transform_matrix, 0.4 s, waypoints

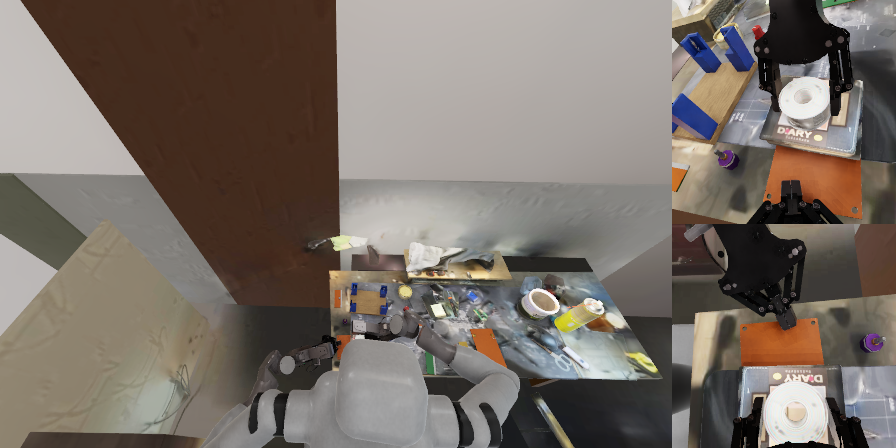R 289 -11 43, 2 54 -84, 100 -3 1, 57. L 286 80 29, 42 -78 -47, -90 -29 -33, 0. Camera -63 66 1197, 65 3 -76, 4 -100 -1
right matrix: 0.017 1.000 0.022 0.289 0.844 -0.026 0.535 -0.011 0.535 0.010 -0.844 0.043; gripper: 0.057
left matrix: -0.125 -0.897 0.424 0.286 -0.559 -0.290 -0.777 0.080 0.820 -0.334 -0.465 0.029; gripper: 0.000

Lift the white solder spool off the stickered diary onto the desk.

right matrix: 0.018 1.000 0.021 0.289 0.845 -0.027 0.534 -0.012 0.535 0.008 -0.845 0.059; gripper: 0.017
left matrix: -0.125 -0.896 0.425 0.286 -0.560 -0.290 -0.776 0.080 0.819 -0.335 -0.465 0.029
